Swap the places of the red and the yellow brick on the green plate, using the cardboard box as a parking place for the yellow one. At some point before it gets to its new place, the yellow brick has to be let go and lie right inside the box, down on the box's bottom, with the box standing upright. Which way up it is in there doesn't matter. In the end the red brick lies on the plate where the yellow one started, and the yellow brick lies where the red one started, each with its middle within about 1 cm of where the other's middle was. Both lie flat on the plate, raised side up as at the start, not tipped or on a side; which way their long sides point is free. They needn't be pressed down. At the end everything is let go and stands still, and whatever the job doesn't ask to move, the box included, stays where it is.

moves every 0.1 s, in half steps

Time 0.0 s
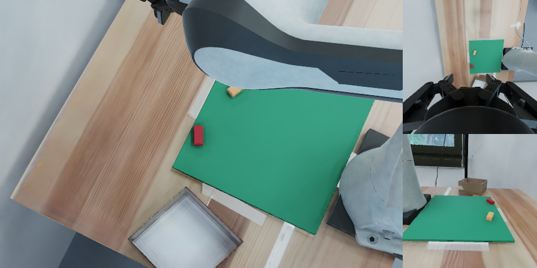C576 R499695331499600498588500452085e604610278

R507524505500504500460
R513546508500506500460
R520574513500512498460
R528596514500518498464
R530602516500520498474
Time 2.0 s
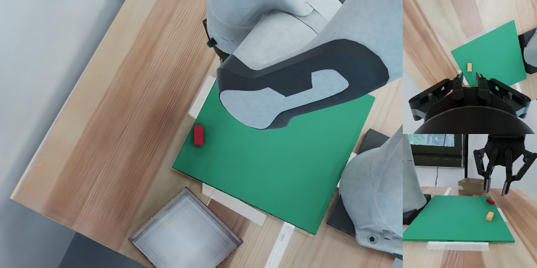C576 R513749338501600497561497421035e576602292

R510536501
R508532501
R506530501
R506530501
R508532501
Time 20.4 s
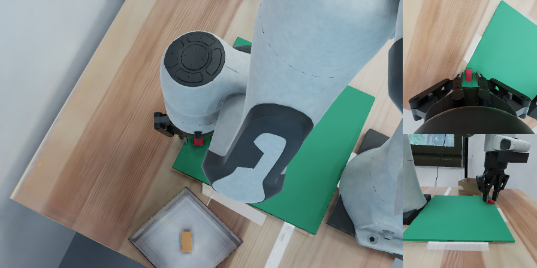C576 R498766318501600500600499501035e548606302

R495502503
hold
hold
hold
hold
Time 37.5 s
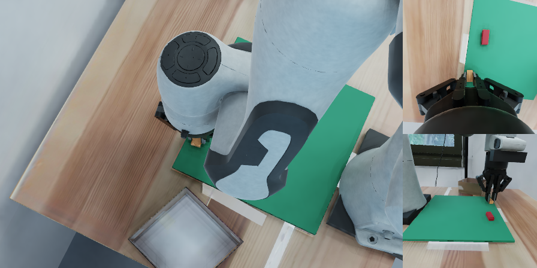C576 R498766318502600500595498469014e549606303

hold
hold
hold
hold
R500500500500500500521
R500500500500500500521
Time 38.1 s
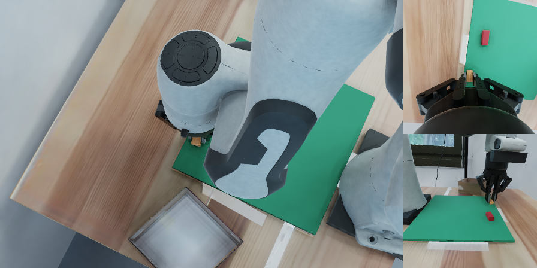C576 R498766318502600500595498469019e548606303

R500498500500500500520
R500498500500500500512
R500492500
R500488500
R500472500
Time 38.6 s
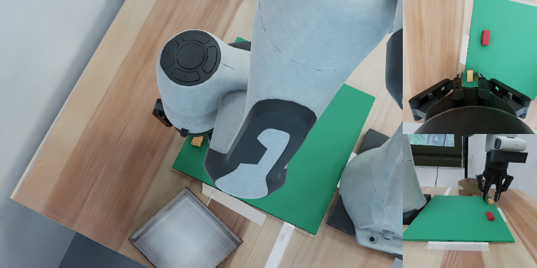C576 R498766318502600500595498469035e549606302

R502456498
R504430499
R506410499
R510386501
R514370500
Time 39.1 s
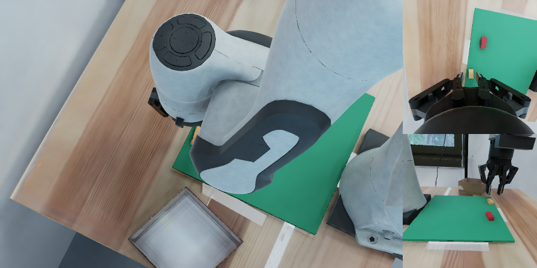C576 R497756320503600500595497468035e560603296

R518374499
R521384497
R521420491
R520452485495498503500
R519478480494498501500
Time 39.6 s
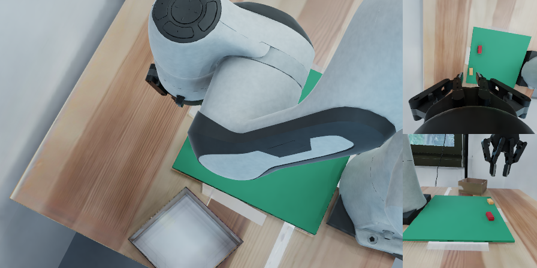C576 R498740323502600503595499468035e579603287

R519492476492498501500
R517496476492498499500
R515496478492498499500
R511494481
R508492489
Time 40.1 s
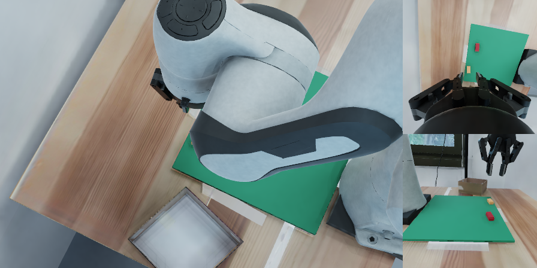C576 R500740321503600499595497469035e582603286

R505494495
R502496498
hold
hold
hold
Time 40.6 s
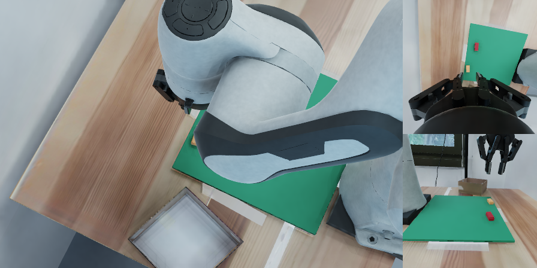C576 R500739320502600499595498469035e584603285

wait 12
R496500501
R495498503
R495498503
R498498502
R498500502
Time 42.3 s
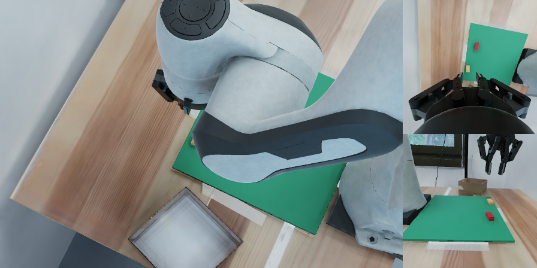C576 R500739320502600499595498469035e583603286

hold
hold
hold
hold
hold
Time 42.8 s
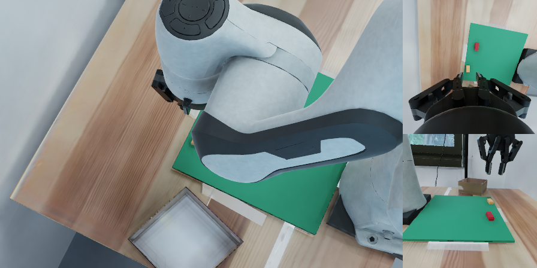C576 R500739320502600499595498469035e583603286

hold
hold
hold
hold
hold
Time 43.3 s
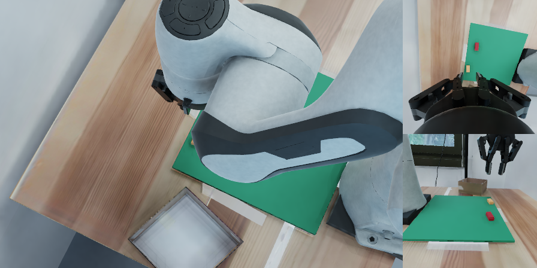C576 R500739320502600499595498469035e583603286

done
